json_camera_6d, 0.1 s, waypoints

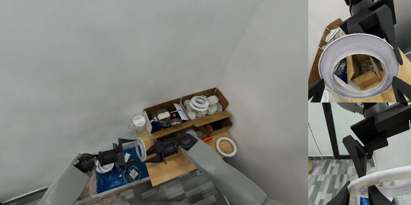R -46 257 693, -93 36 -2, -31 -78 53, 24. L -88 223 703, 89 -9 46, 15 98 -10, 89. Base. Camera 998, 0 -56 -83
{"right": {"position": [-0.046, 0.257, 0.693], "rotation": [-0.171, -0.507, -0.845, -0.313, -0.785, 0.535], "gripper": 0.024}, "left": {"position": [-0.088, 0.223, 0.703], "rotation": [0.441, -0.156, -0.884, 0.146, 0.984, -0.100], "gripper": 0.089}, "base": [0.000, 0.000, 0.000]}

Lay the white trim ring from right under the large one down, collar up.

{"right": {"position": [-0.046, 0.258, 0.693], "rotation": [-0.173, -0.509, -0.843, -0.317, -0.782, 0.537], "gripper": 0.000}, "left": {"position": [-0.082, 0.222, 0.707], "rotation": [0.427, -0.146, -0.893, 0.142, 0.986, -0.093], "gripper": 0.089}, "base": [0.000, 0.000, 0.000]}
